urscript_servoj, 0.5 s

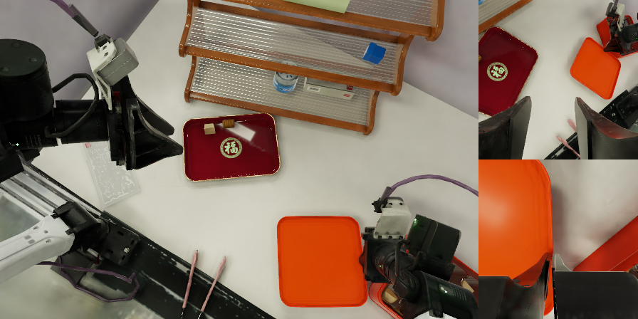R joints 10 83 51 -40 -8 -20, 264 -249 65, 27 19 -94, 51 -86 -3, 2. L joints -13 52 66 -43 31 -13, 234 169 321, 66 -64 -40, -47 -76 45, 46. Camera 150 -2 761, 23 14 -96, 51 -86 0
servoj([0.1822, 1.4562, 0.8922, -0.7030, -0.1405, -0.3563]) # right
rq_move(249) # right
servoj([-0.2321, 0.9152, 1.1497, -0.7437, 0.5434, -0.2301]) # left
rq_move(118) # left

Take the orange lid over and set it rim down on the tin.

servoj([0.0987, 1.5712, 1.2562, -0.8827, -0.1713, -0.4334]) # right
rq_move(255) # right
servoj([-0.3254, 1.1406, 1.1004, -0.3575, 0.5261, -0.4850]) # left
rq_move(121) # left
